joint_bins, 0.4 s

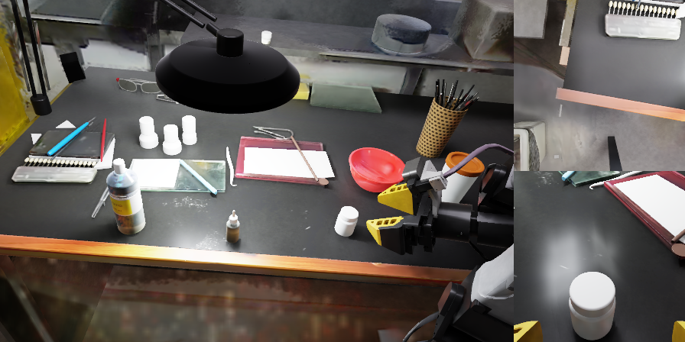R joints -41 85 26 -33 -68 -96, 230 -302 68, 59 72 -37, 79 -62 7, 63. L joints 13 78 97 -84 6 13, 276 358 303, 45 0 -89, -1 -100 -1, 94. Camera -145 3 484, 75 -17 -63, -16 -98 8

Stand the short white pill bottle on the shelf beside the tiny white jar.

145 133 109 195 134 178 171 128 128 128 128 128 128 255
